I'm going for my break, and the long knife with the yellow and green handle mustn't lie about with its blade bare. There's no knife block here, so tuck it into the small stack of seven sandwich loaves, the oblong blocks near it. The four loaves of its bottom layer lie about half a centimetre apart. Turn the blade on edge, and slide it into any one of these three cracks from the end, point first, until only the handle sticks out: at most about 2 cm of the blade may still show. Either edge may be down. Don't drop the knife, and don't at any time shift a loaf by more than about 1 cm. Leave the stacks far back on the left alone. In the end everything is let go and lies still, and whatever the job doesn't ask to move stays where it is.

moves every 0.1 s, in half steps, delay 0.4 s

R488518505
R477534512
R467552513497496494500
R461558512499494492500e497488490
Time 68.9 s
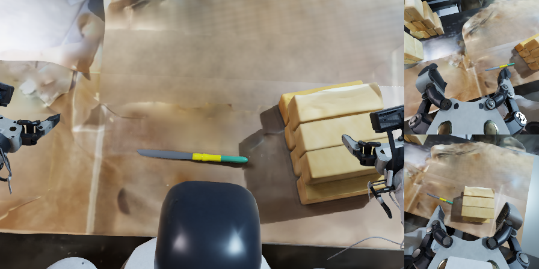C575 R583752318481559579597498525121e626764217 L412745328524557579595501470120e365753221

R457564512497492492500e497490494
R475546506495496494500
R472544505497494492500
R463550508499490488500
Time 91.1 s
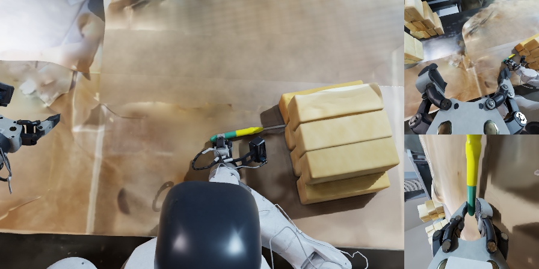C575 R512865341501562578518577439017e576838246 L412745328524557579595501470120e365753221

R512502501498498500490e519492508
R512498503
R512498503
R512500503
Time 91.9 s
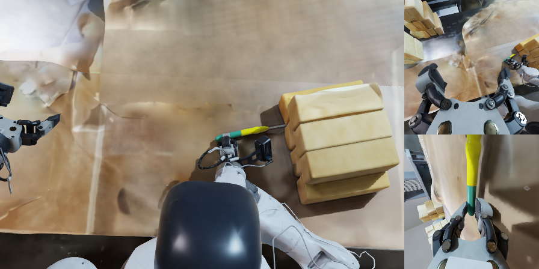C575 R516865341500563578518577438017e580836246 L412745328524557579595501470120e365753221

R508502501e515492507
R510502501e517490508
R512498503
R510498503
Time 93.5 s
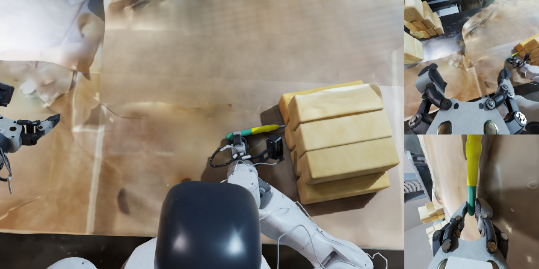C575 R524866342500563578518577438017e588833246 L412745328524557579595501470120e365753221

R512500503
R512500503
R508500501
R504500502
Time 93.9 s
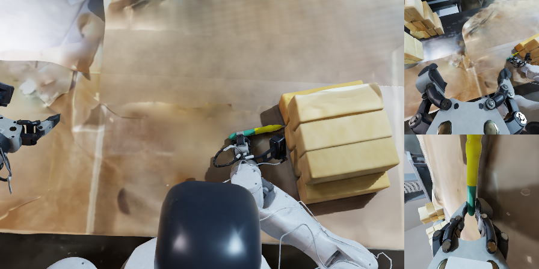C575 R526866343500563578518577438017e591831246 L412745328524557579595501470120e365753221

hold
hold
hold
R502500498500500500514
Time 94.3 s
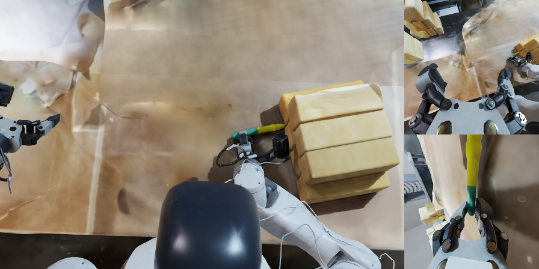C575 R528866343500563578518577438017e592831246 L412745328524557579595501470120e365753221

R502498498500500500507
R501494492500500500510
R503492486
R500486478500500500509
R497482472500500500507
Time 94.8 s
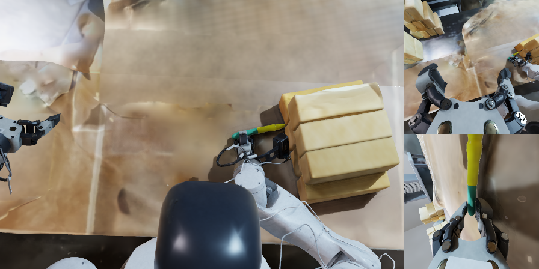C575 R528866343500563578518577438022e592831246 L412745328524557579595501470120e365753221

R487476471500498500509
R481474472500498500506
R474472476
R470472479
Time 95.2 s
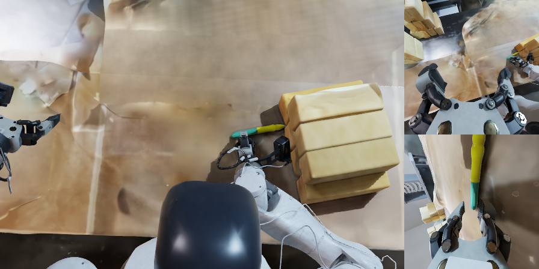C575 R529863340500562578518577439032e593831245 L412745328524557579595501470120e365753221

R479484488
R489496495
R498502496
hold
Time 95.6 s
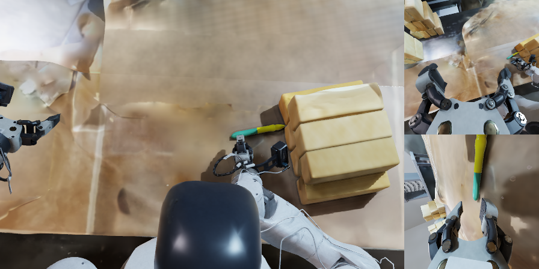C575 R525858335500562578519577439040e591832243 L412745328524557579595501470120e365753221

hold
hold
hold
hold
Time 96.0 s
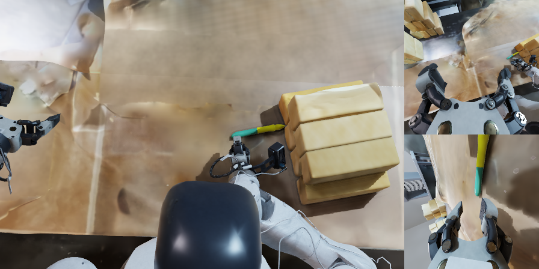C575 R523856334500562578518577439040e590833243 L412745328524557579595501470120e365753221

hold
hold
hold
hold
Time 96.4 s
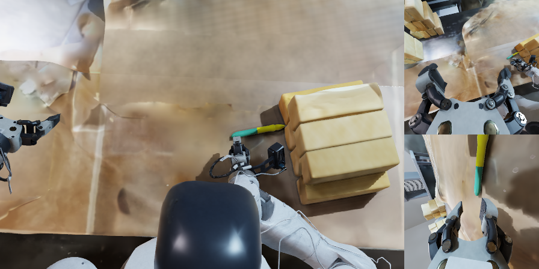C575 R523856334499562578518577439040e590833243 L412745328524557579595501470120e365753221

hold
hold
hold
hold
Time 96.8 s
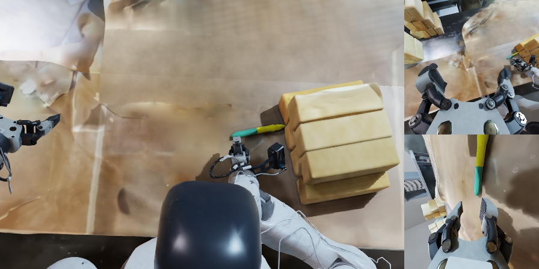C575 R523856334499562578518577439040e590833243 L412745328524557579595501470120e365753221

hold
hold
hold
hold
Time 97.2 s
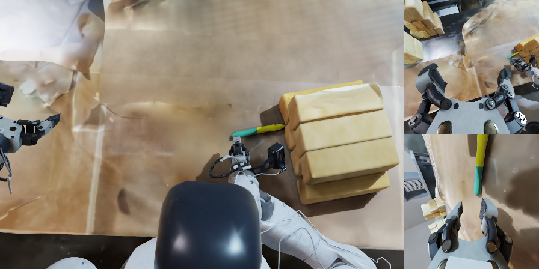C575 R523856334499562578518577439040e590833243 L412745328524557579595501470120e365753221

done
